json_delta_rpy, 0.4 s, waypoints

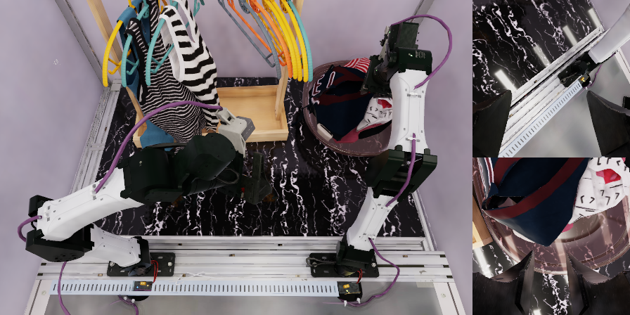R 453 -381 270, 58 -10 -81, -25 -96 -7, 37. L 114 -23 350, 46 -69 -55, -56 -71 42, 88. Camera -178 5 950, 51 1 -86, 1 -100 -1

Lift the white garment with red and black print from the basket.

{"right": {"position": {"x": 36.2, "y": -81.7, "z": -60.5}, "rotation": {"roll": -2.8, "pitch": 3.5, "yaw": -0.4}}}
